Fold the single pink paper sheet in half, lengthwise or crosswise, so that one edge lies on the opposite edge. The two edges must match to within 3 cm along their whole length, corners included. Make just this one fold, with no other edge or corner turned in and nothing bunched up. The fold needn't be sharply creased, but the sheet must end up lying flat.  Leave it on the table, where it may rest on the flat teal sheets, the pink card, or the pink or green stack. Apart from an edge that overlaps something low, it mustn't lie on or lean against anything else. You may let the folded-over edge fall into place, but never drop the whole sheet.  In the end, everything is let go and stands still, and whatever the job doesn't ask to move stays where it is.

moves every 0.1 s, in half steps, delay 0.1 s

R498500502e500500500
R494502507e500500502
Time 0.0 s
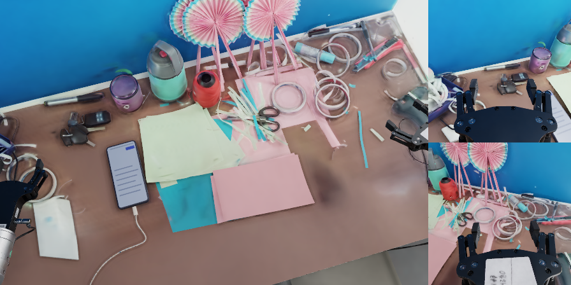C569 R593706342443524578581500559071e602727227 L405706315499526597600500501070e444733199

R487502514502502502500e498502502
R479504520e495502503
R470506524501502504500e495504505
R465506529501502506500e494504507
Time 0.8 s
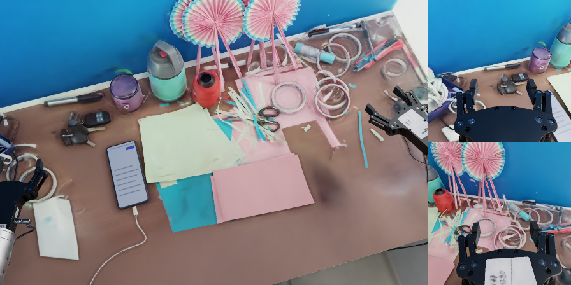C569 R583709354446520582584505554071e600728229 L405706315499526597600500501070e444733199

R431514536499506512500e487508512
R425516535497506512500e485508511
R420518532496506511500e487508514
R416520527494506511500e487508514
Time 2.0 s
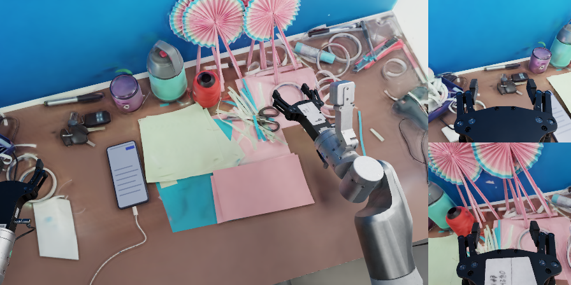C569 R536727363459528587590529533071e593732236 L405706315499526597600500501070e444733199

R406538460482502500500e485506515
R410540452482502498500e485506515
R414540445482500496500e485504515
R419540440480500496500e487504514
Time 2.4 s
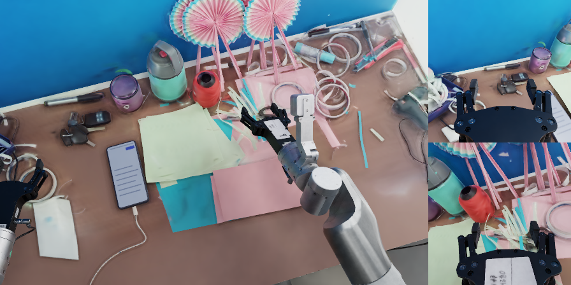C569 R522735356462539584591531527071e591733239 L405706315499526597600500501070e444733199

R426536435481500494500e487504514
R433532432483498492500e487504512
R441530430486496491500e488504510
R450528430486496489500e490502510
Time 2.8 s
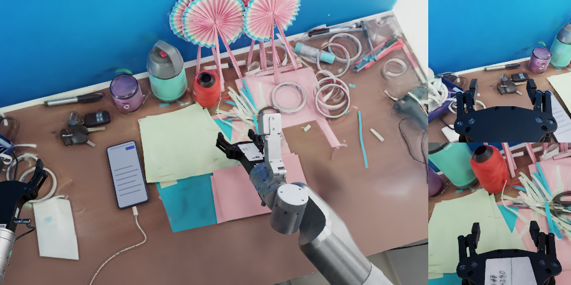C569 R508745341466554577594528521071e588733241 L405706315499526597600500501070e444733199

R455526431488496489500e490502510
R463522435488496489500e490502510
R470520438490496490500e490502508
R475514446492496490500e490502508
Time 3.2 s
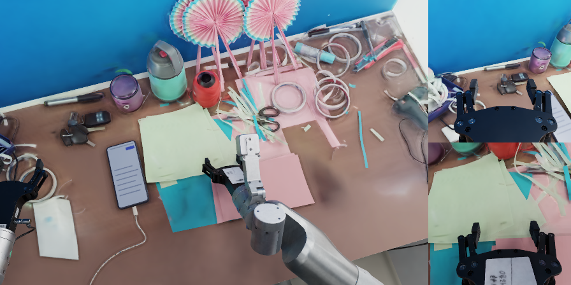C569 R502750329470563572596521520071e586734243 L405706315499526597600500501070e444733199

R480514449492496490500e491502506
R483508457495498493500e492502507
R487506466497498493500e495502505
R489504475497496495500e495500505
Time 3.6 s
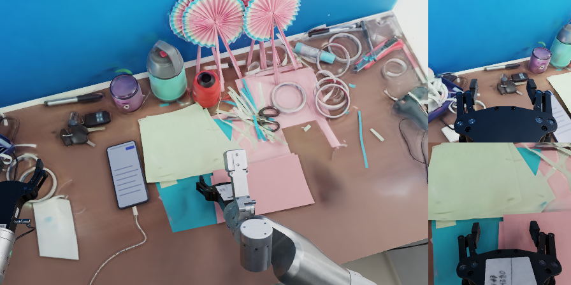C569 R500753320474568569597516520071e585734244 L405706315499526597600500501070e444733199

R493500486e497500503
R495498495e498500502
hold
hold
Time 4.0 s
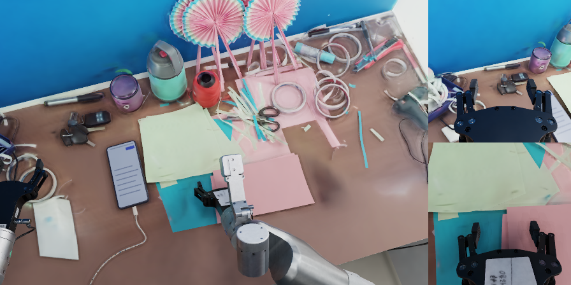C569 R499754318474569568596515522071e585734244 L405706315499526597600500501070e444733199

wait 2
R502500500500500500460
R506504501500500500460
R506506499500500500467e493504468
R508508500500500500486e488504459
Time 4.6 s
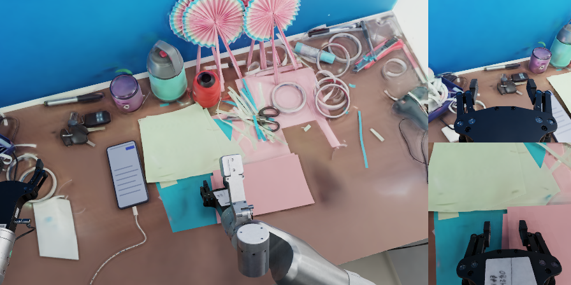C569 R499754319474568568596515522036e585734243 L405706315499526597600500501070e444733199

R505512495496500501495
R506512499
R504512501e487502473
R504514501e485502466
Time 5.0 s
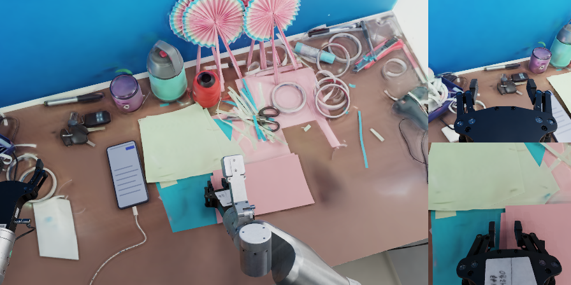C569 R500755319473569568596515523027e584734238 L405706315499526597600500501070e444733199

R503516497
R502514498
R504514499
R504514499e491500476
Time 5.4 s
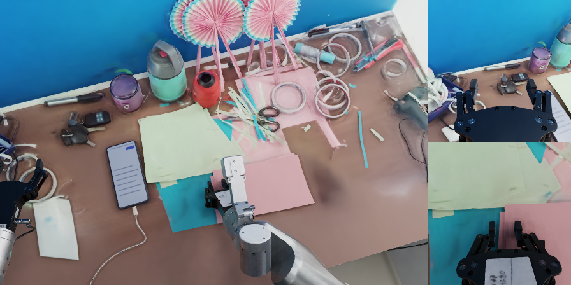C569 R500757318473569567596516523027e582735235 L405706315499526597600500501070e444733199

R504516499e489500473
R503516497
R504514499
R502516498
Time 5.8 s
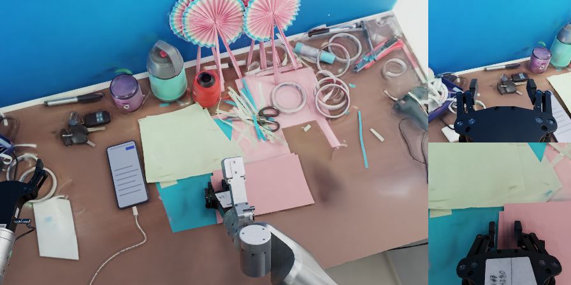C569 R500758318473568568596516523027e581735232 L405706315499526597600500501070e444733199

R500500500500500500500
R500500500
hold
hold
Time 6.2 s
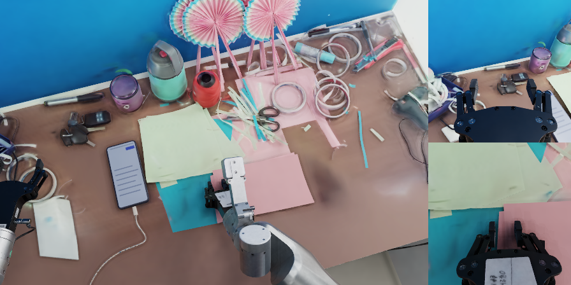C569 R500758319473568568596516523027e581735232 L405706315499526597600500501070e444733199

hold
R502502500500500500492
R502500500500500500492
R502504500500500500487
R504506501500500500491
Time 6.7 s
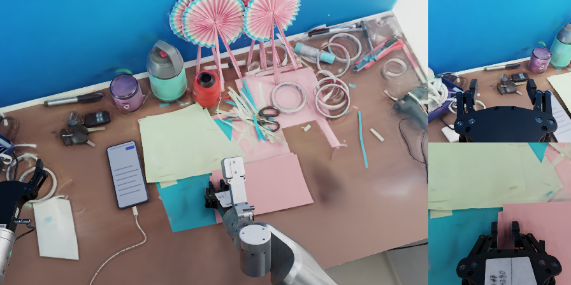C569 R500758319472568568596516523019e581735232 L405706315499526597600500501070e444733199

R504506501500502500492e496500489
R504506501e495500487
R500506498500500500489
R502504498500500500490
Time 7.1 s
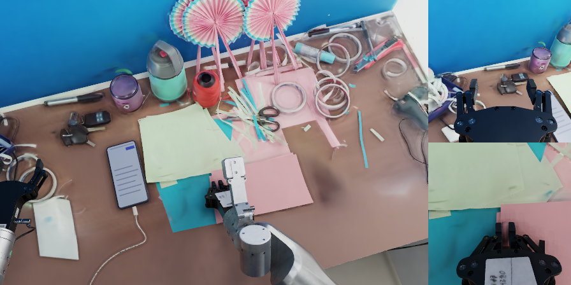C569 R500759319473568568596516523008e581735231 L405706315499526597600500501070e444733199

R502504498500500500492
R502504498500500500492
R502502500500500500492
R502490500496500511492
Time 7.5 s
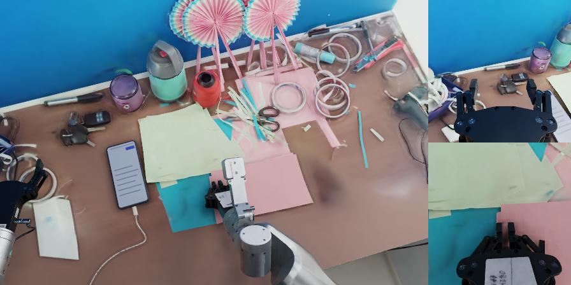C569 R500759319472568568596516523008e582734230 L405706315499526597600500501070e444733199

R504476501493500523492
R508464502494502529492
R511460504495502532492
R515460505495502534492
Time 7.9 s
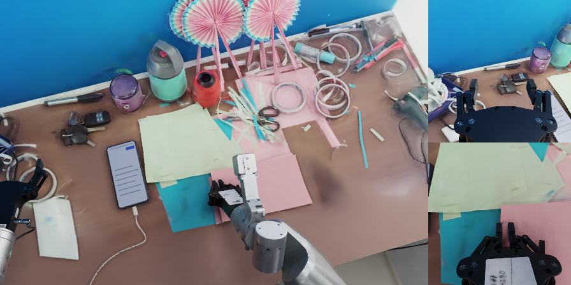C569 R500755318461566565592533522008e585734228 L405706315499526597600500501070e444733199

R519458506493502531492
R523458507493502531492
R525456509495500532492
R532460511493502531492
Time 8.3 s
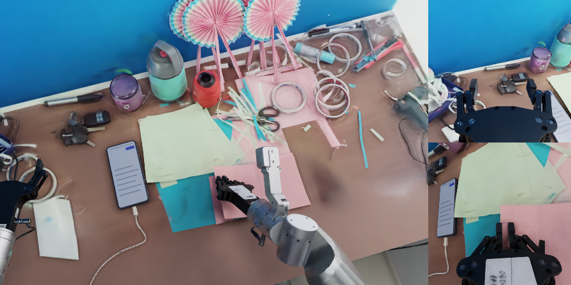C569 R503746319444557561580557519008e591731223 L405706315499526597600500501070e444733199

R536460512493502531492
R544460514493502531492
R550462513494502529492
R535478509499502516492
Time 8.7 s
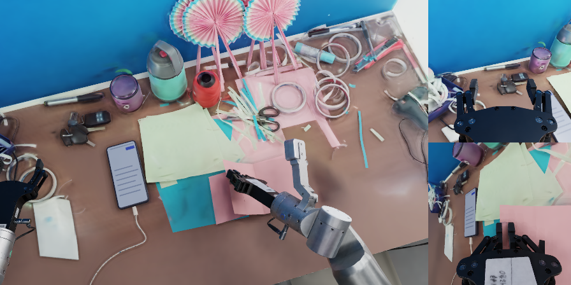C569 R510738321432546558564576515008e595728219 L405706315499526597600500501070e444733199

R515494505
hold
hold
hold
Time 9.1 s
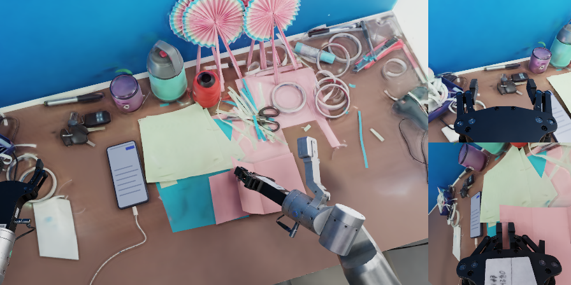C569 R512737321432545558563576515008e597727217 L405706315499526597600500501070e444733199

hold
R527484508497502514492
R552470513494502527492
R573482520493502525492
R578492519493502523492
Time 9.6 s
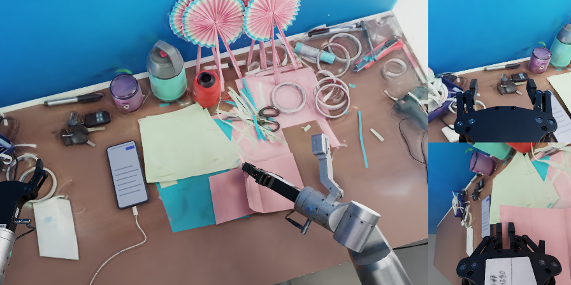C569 R518733323426536557552584513008e599725215 L405706315499526597600500501070e444733199

R554500514495502513492
R554512514496502509492
R561510513497500516492
R554516514496502509492
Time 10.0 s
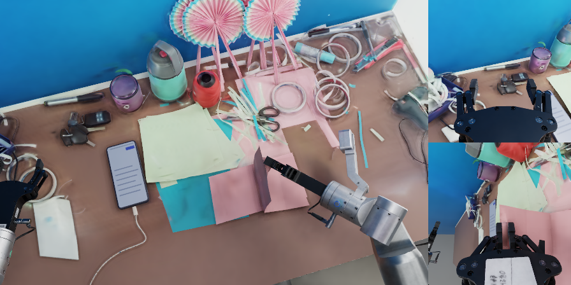C569 R529732326422529556541591511008e603722213 L405706315499526597600500501070e444733199

R550524513497500505492
R553528511498498510492
R547528510497502505492
R543538509
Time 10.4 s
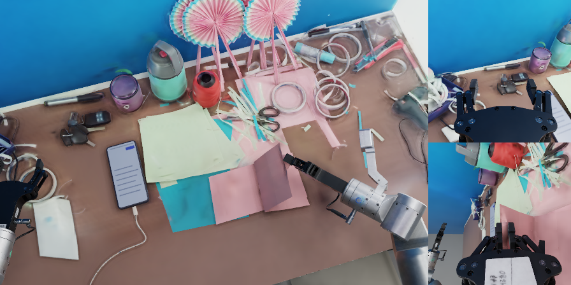C569 R540736328421524556535593509008e606720214 L405706315499526597600500501070e444733199

R545544510e529486510
R537540508e528484512
R514520501498500500514
R498506498498498502513
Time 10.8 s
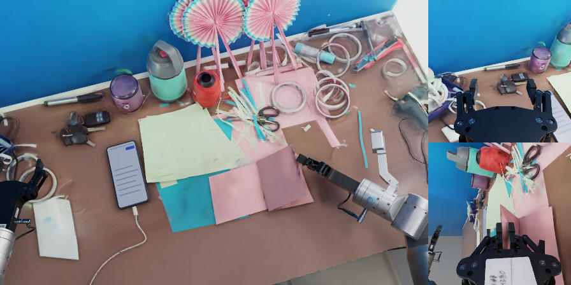C569 R547742330421524556535593509009e610718215 L405706315499526597600500501070e444733199

R498504500498500502511
hold
hold
hold
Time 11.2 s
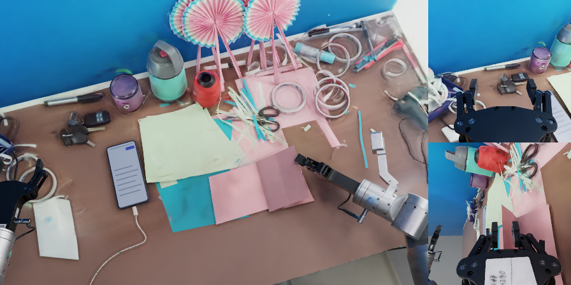C569 R547743330421525556535593508020e610718215 L405706315499526597600500501070e444733199

hold
R513494488500500500522
R529492480500500500522
R534472477500500500532
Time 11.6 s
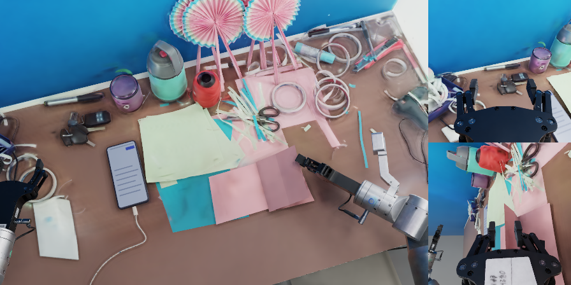C569 R548742329421524556534594508033e610717214 L405706315499526597600500501070e444733199

R531452478500500498521
R524428483500498498523e535458481
R519414486500498498513e542452486
R512448490503498497508
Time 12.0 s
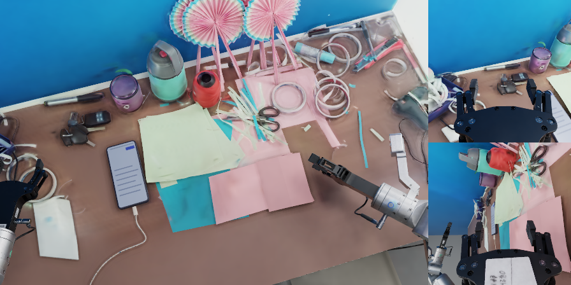C569 R554729325420523556533594507067e614711210 L405706315499526597600500501070e444733199

R505484495
R501502496
hold
hold
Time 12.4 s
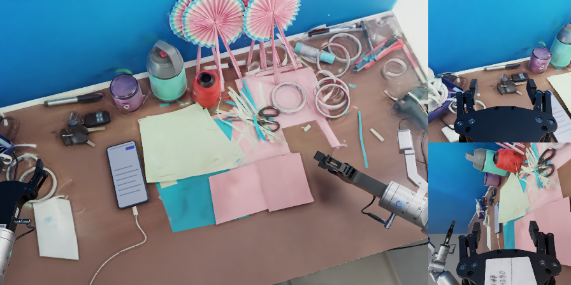C569 R555727324420523556534594509069e617709209 L405706315499526597600500501070e444733199

hold
hold
hold
hold
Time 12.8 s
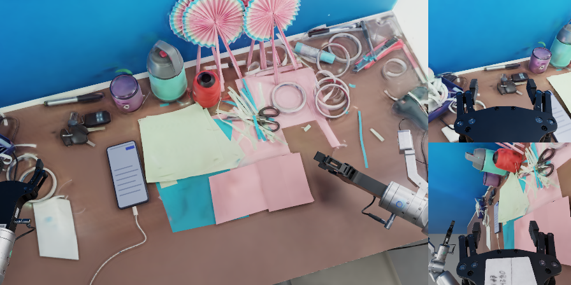C569 R555727324420524556534594509069e617709209 L405706315499526597600500501070e444733199

hold
hold
hold
hold
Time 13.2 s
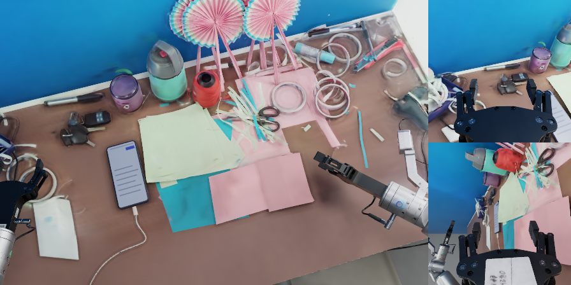C569 R555727324420524556534594509069e617709209 L405706315499526597600500501070e444733199

hold
hold
hold
hold
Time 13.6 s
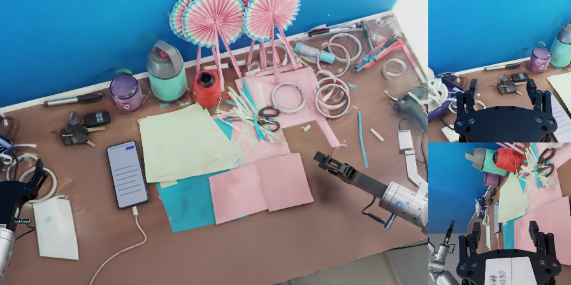C569 R555727324420524556534594509069e617709209 L405706315499526597600500501070e444733199

done
